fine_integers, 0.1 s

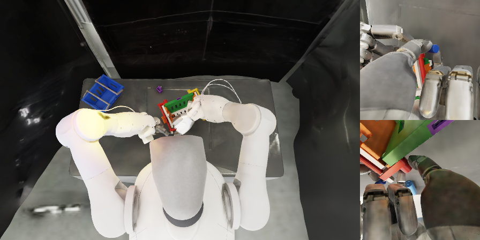R 368 1 89, 13 27 -95, 50 -85 -17, 16, tips -45 -81 196, -43 -105 196, -25 -77 96, -5 -80 91, 13 -87 82. L 346 68 97, -43 -56 -71, 58 44 -69, 10, tips -40 86 191, -41 104 192, -25 77 98, -4 79 93, 14 85 83. Camera 47 2 1210, 32 -1 -95, -3 -100 0
36813,70,8938,-28065,-7277,-2908,1608,-4506,-8125,19582,-4309,-10509,19568,-2550,-7749,9644,-528,-8044,9081,1285,-8655,8154,34645,6835,9667,-11385,-25142,11014,987,-4022,8567,19142,-4093,10409,19179,-2527,7705,9803,-410,7920,9316,1440,8473,8251

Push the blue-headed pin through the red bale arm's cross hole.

36737,-249,8688,-28135,-7358,-2862,0,-4514,-8106,19591,-4312,-10514,19571,-2550,-7749,9643,-528,-8044,9081,1285,-8655,8153,34495,7118,9645,-11370,-25122,10986,0,-4024,8560,19146,-4091,10400,19175,-2527,7706,9803,-409,7918,9318,1440,8473,8251
